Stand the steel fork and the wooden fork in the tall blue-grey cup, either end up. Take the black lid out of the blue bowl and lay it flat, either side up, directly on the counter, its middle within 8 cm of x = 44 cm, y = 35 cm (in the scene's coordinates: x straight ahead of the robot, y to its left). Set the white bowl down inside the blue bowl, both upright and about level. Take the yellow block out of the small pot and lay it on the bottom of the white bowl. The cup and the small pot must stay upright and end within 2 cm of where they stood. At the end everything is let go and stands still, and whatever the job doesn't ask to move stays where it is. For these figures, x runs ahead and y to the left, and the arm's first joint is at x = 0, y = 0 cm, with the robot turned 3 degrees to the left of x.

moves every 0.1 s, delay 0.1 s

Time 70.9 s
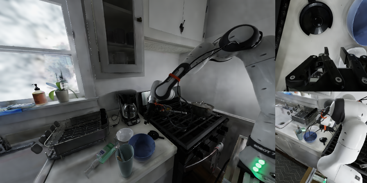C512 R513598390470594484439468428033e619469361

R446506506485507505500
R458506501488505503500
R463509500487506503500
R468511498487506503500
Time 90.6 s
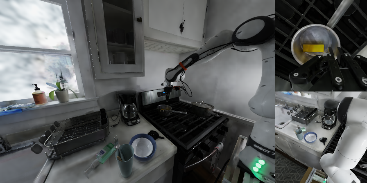C512 R576577442496600495460494409015e638459355

R502510516501494498500
R502511516502494498500
R501512517502495499500
R501513517503495499500
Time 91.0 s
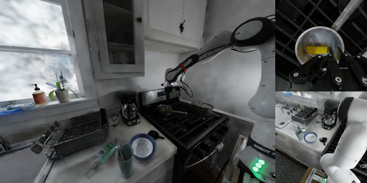C512 R578578444499600497462496408015e638460356

R500513517503495499500
R499513515503495499500
R498511513502496500500
R497509511501496500500
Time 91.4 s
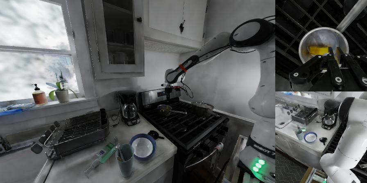C512 R580580446500600499464499407015e638460357

R497508509501496500500
R497508509501496500500
R497508509501497500500
R496508508500497500500
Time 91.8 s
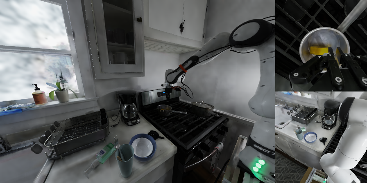C512 R580580446500600500464500407015e638461357

R496507507
R496505507
R497502506
R498499504
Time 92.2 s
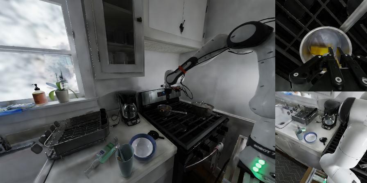C512 R579582448500600500466500406015e637461359

R499498502
R500498500
R501498498
R502499497
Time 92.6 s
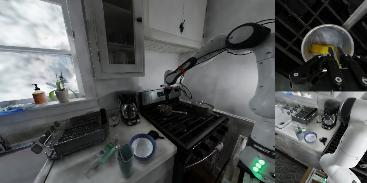C512 R579582449500600500467500406015e637462360

R502499497
R502499497
R502499497
R502499497
R502499497
R502499497
R502499497
R502499498
R501499498
hold
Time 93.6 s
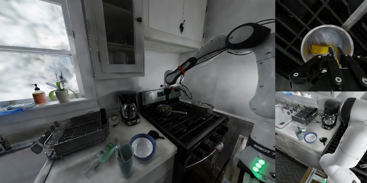C512 R579582449500600499467499406015e637462360

hold
R501490499501495501527
R500482500502490501527
R500472501503484502523
R499465501504479502514
